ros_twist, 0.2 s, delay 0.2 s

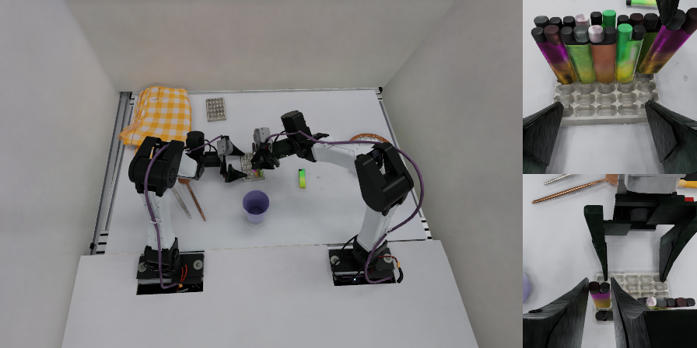R 310 35 114, -10 93 -36, 99 11 3, 22. L 361 74 27, 10 -98 -17, -99 -10 0, 90. Camera -153 38 917, 47 -3 -88, -4 -100 2

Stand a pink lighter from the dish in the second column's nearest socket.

right_twist: {linear: {x: 0.000, y: -0.005, z: -0.020}, angular: {x: 0.00, y: 0.00, z: 0.00}}
right_gripper: {position: 0.009}
left_twist: {linear: {x: 0.000, y: 0.000, z: 0.000}, angular: {x: 0.00, y: 0.00, z: 0.00}}
left_gripper: {position: 0.090}
